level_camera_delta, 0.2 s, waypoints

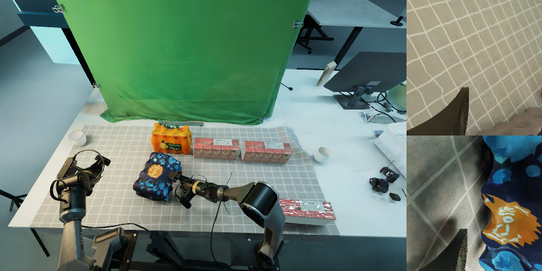R -105 825 372, -74 50 45, -49 -86 17, 99. L -407 681 338, -21 79 57, 46 -43 77, 98. Camera 890, 2 78 62, 100 -3 0

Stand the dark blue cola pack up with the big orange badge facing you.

R494508498501499502499 L500500500500500500501
